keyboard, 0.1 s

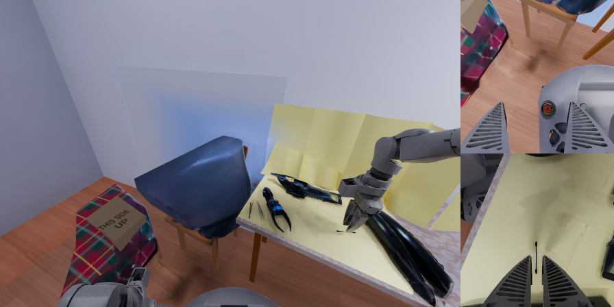R 463 589 480, -7 100 0, 9 1 100, 20. L -260 793 285, 0 95 32, 100 0 1, 119. Base. Camera 627, 1 50 87, 100 -1 0

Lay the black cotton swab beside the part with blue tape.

R> d1 f2
